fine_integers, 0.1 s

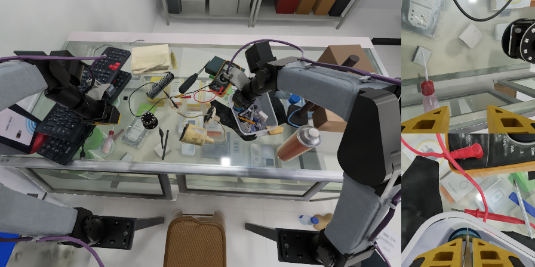R 460 -100 51, 31 29 -91, 79 -61 8, 4. L 324 323 88, 8 -23 -97, -3 -97 23, 28. Camera 67 4 585, 42 4 -91, 6 -100 -2
45971,-9987,5122,-26370,-13304,-6280,411,32351,32287,8819,29096,-249,1202,2751

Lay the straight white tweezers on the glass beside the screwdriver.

45392,-9692,9110,-26058,-12811,-6126,0,32113,29358,10854,27352,-624,1342,2720
